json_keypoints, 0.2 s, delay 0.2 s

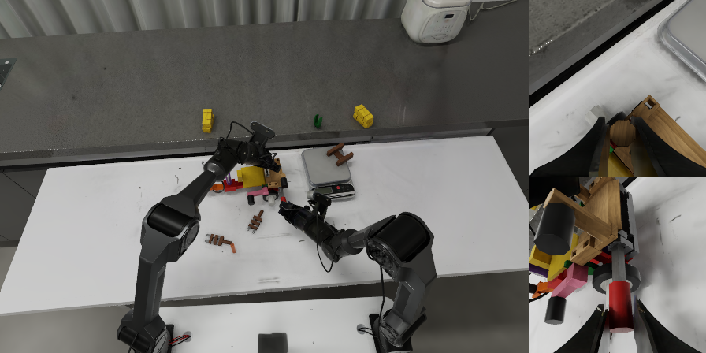R 344 -58 57, 74 52 -42, 8 -69 -72, 16. L 494 -7 101, 46 -38 -80, -64 -77 -1, 14. Camera -98 10 933, 53 -1 -85, -5 -100 -2
{"right": {"points": [255.1, -120.1, 107.8, 342.8, -45.3, 69.8, 345.6, -70.2, 44.2]}, "left": {"points": [438.2, 38.8, 197.2, 483.0, -19.7, 101.0, 504.7, 6.0, 101.3]}}

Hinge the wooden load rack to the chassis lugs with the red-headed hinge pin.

{"right": {"points": [261.1, -119.2, 108.8, 349.8, -50.5, 65.1, 351.4, -64.4, 50.9]}, "left": {"points": [438.2, 38.5, 197.0, 487.5, -14.7, 100.9, 500.3, 0.6, 101.0]}}
